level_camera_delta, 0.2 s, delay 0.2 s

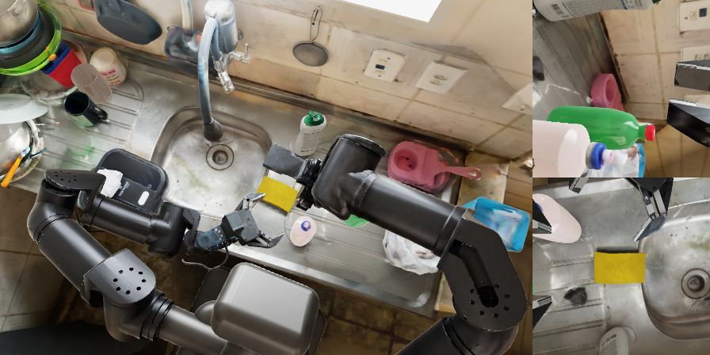R 92 926 218, -11 99 12, 45 -5 89, 53. L 24 1047 189, 87 24 42, 44 0 -90, 106. Camera 1201, -1 96 26, 100 1 0

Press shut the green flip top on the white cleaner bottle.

R500495522503508505500 L497498528502496499501
